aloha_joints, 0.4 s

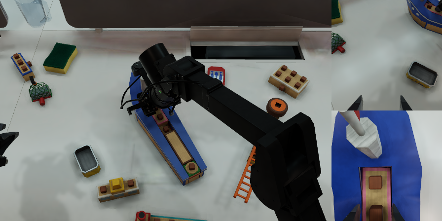R joints 36 136 123 -47 4 6, 469 34 69, 38 23 -89, 50 -87 -2, 31. L joints 25 62 50 -38 39 40, 305 322 188, 67 -37 -64, -48 -88 0, 35. Camera -3 -8 719, 57 2 -82, 3 -100 0
[0.428, 1.089, 0.871, -0.665, 0.681, 0.702, 0.40, 0.632, 2.381, 2.144, -0.826, 0.068, 0.107, 0.35]

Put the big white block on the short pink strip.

[0.428, 1.089, 0.871, -0.665, 0.681, 0.702, 0.41, 0.631, 2.381, 2.143, -0.838, 0.065, 0.104, 0.37]
